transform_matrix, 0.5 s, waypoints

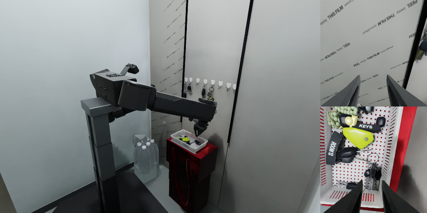R 651 -123 277, -4 23 -97, 98 18 0, 30. L 614 269 488, 100 6 -2, 6 -100 -1, 42. Base. Camera -209 -788 878, 57 74 -34, 79 -61 0
right matrix: -0.174 0.984 -0.037 0.651 0.957 0.178 0.228 -0.123 0.231 0.005 -0.973 0.277; gripper: 0.030
left matrix: 0.020 0.059 0.998 0.614 -0.004 -0.998 0.059 0.269 1.000 -0.005 -0.020 0.488; gripper: 0.042
base: 0.000 0.000 0.000

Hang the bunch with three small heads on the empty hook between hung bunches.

right matrix: -0.184 0.982 -0.042 0.646 0.958 0.189 0.214 -0.117 0.218 -0.001 -0.976 0.225; gripper: 0.031
left gripper: 0.044
